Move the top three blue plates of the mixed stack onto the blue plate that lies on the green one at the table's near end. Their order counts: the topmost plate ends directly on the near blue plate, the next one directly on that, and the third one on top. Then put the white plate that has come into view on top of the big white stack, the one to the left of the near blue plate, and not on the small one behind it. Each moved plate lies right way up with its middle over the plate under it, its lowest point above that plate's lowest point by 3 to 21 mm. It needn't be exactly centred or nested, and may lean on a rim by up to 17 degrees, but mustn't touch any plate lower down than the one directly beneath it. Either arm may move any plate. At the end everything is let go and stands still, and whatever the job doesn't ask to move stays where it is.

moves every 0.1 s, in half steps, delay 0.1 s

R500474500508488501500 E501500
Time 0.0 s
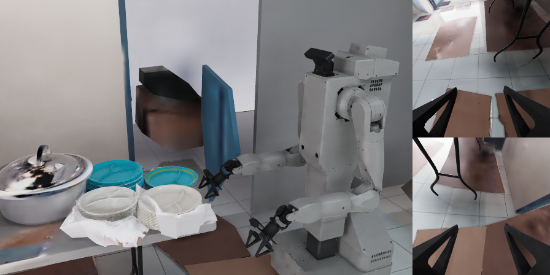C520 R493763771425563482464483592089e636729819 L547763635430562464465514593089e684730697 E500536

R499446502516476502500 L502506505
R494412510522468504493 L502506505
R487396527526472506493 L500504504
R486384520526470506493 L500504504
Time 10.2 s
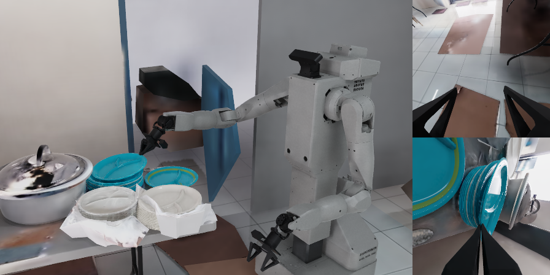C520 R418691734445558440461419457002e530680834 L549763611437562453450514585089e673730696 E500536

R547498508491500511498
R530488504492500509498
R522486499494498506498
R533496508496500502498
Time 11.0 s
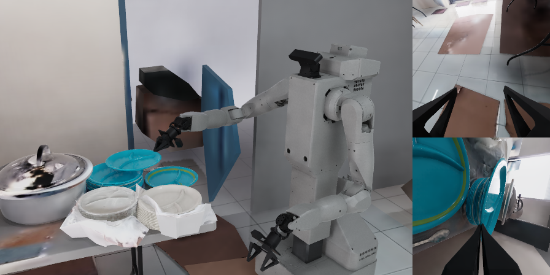C520 R436689737440547435468412465002e541682851 L549763611437562453450514585089e673730696 E500536

R572494513
R568486511
R570486512
R571494510
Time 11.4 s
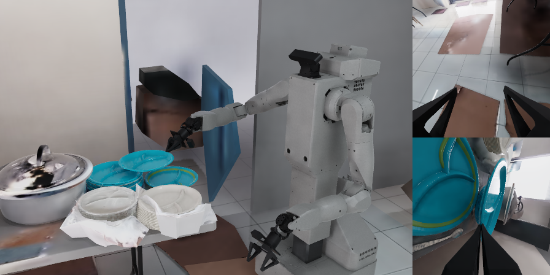C520 R451689740440548436468412465002e548679862 L549763611437562453450514585089e673730696 E500536

R574500510
R573502512
R571500510
R566514510
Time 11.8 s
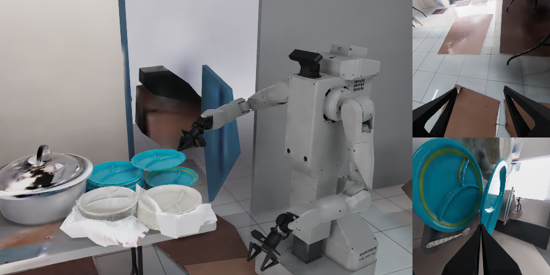C520 R465690742440548436468412465002e553674870 L549763611437562453450514585089e673730696 E500536

R563528508
R559534508
R538524507
R518522504
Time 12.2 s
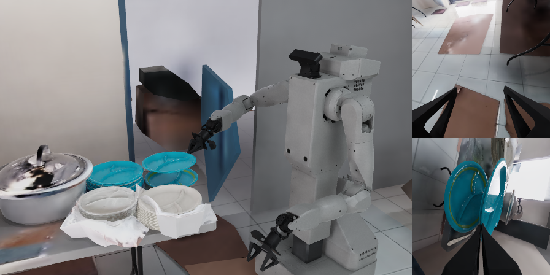C520 R477695744441549435467413465002e559671876 L549763611437562453450514585089e673730696 E500536

R502516501
R503516499
R504520500
R503512499
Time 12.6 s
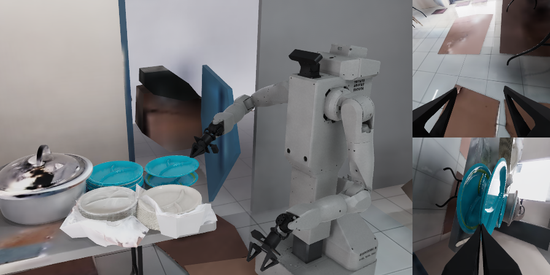C520 R480700745441549436467413464002e561672877 L548763611437562453450514585089e673730696 E500536

R501510498
R498504499
R498504499
R501506498
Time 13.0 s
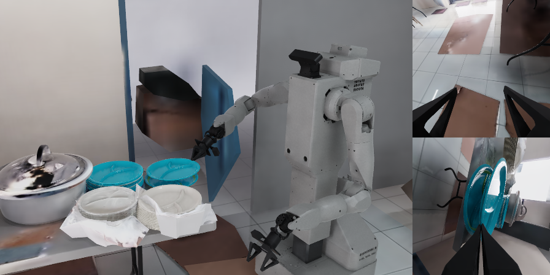C520 R481704745441549436467413464002e562673877 L548763611437562453450514585089e673730696 E500536

R501506498
hold
R495492497
R495490497
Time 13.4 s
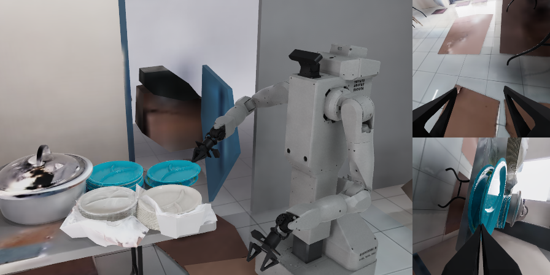C520 R481706745441549436467413464002e563674877 L548763611437562453450514585089e673730696 E500536

R495488497
R495488497
R495488497
R495490497
R497492498
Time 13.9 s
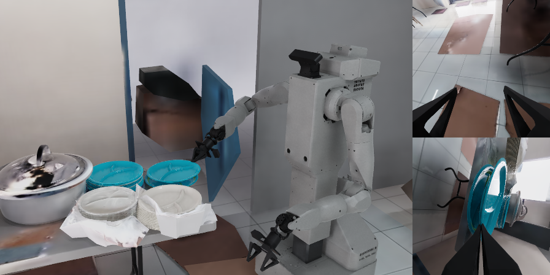C520 R481706745441548436467412465002e563674877 L548763611437562453450514585089e673730696 E500536

R498494499
hold
hold
hold
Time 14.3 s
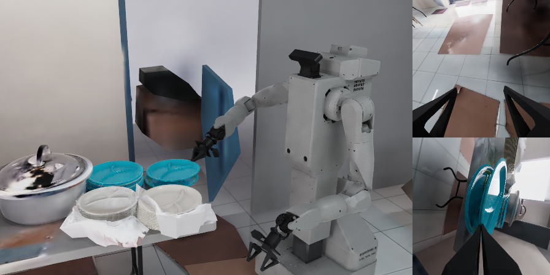C520 R481705745440547435468412465002e563674877 L548763611437562453450514585089e673730696 E500536

R489520503504500498498
R481538505506500494498
R478538501507500493498
R486534496507500493498
R491514492505500496498
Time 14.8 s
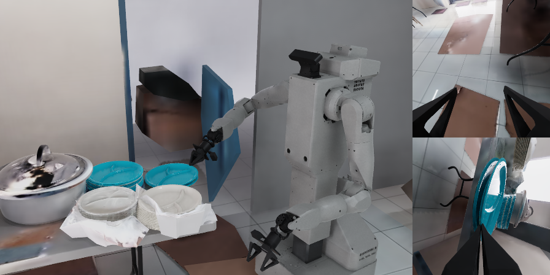C520 R478711745442552437465414462002e562676875 L548763611437562453450514585089e673730696 E500536

R496510495506500494498
R498506499512500488514
R497502501518500483512
R497492501520500479523
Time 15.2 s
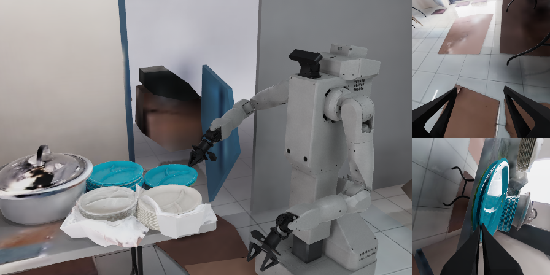C520 R477712744445558440462418457008e559677872 L548763611437562453450514585089e673730696 E500536

R498486503522502479515
R502482508525502478522
R504476509526500476515
R500460507522500479508
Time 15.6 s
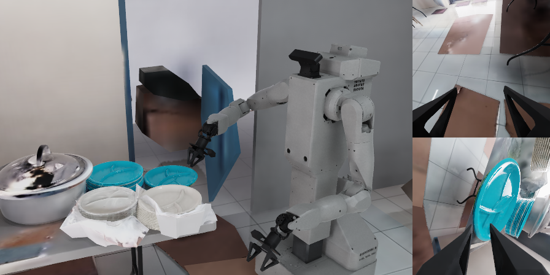C520 R478709744455575451450433444037e552675868 L548763611437562453450514585089e673730696 E500536

R496446502519502481500
R469438493511502490500
R444436485
R435454479500500496500
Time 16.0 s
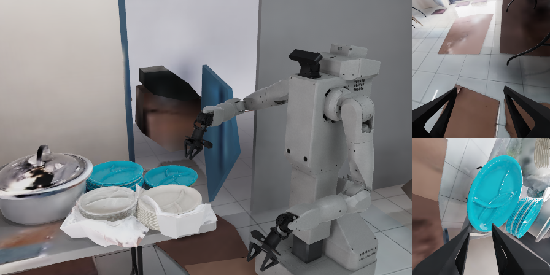C520 R474699745462583460444445438041e543673862 L548763611437562453450514585089e673730696 E500536

R437470480
R441480481
R439486481503500495500
R436490482505500496500
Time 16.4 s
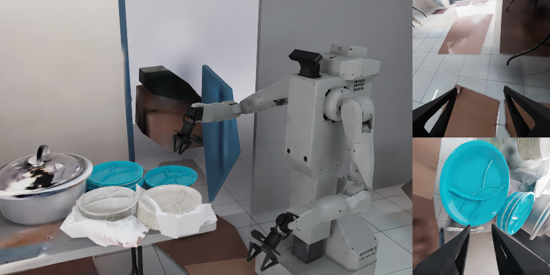C520 R461692741463584460444445438041e536675852 L548763611437562453450514585089e673730696 E500536

R435490479
R437492480
R434498481503500495500
R436500482504500493500
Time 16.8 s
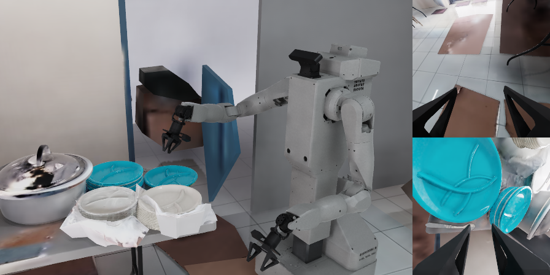C520 R448689738463584461444446437041e530676841 L548763611437562453450514585089e673730696 E500536

R436498478
R434498478
R437502480
R437506480
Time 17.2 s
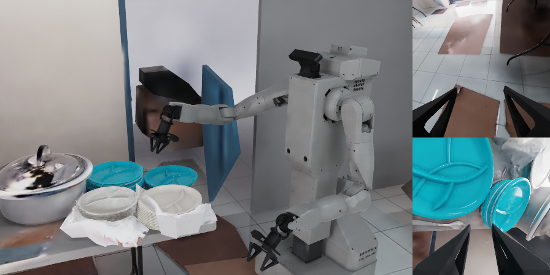C520 R434688734464585462443448437041e524675829 L548763611437562453450514585089e673730696 E500536

R435508479503500495500
R440506480
R465502484
R472506488
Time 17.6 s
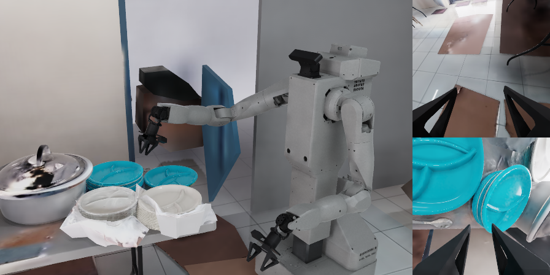C520 R421688731465586463442449437041e519672818 L548763611437562453450514585089e673730696 E500536

R471512490
R469518497
R479514492
R488510493
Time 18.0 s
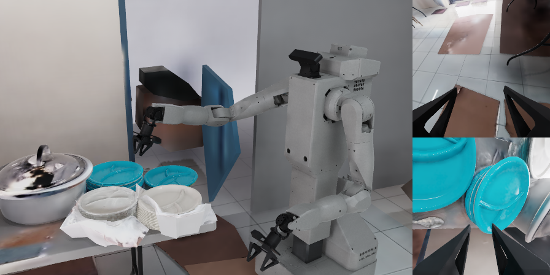C520 R415689729465586463442449437041e517670812 L548763611437562453450514585089e673730696 E500536

R496514495
R503522499
R505528503
R505528503
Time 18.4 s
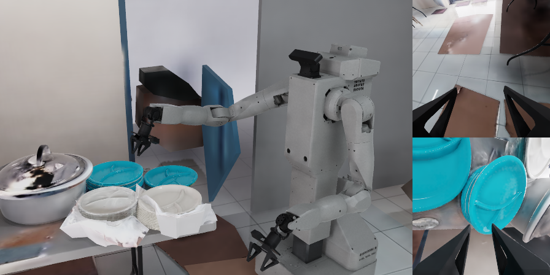C520 R413688728464585462443448437041e517669810 L548763611437562453450514585089e673730696 E500536

R507532504
R507532504
R508524502
R506518501
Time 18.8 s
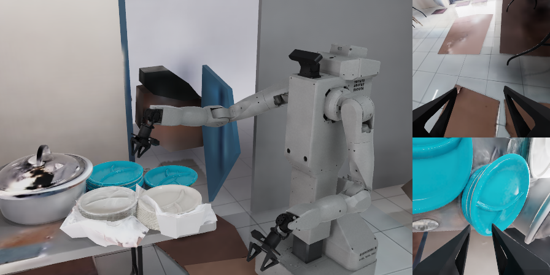C520 R413691728464585462443448437041e517670810 L548763611437562453450514585089e673730696 E500536

R506516501
R506514501
R505514503
R505514503
R505512503
R503508502
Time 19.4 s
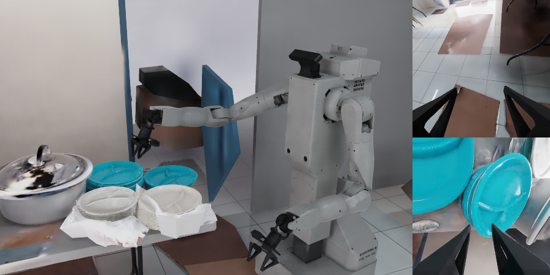C520 R413692728465586463442448437041e517670810 L548763611437562453450514585089e673730696 E500536

R502506501
R502502501
hold
hold
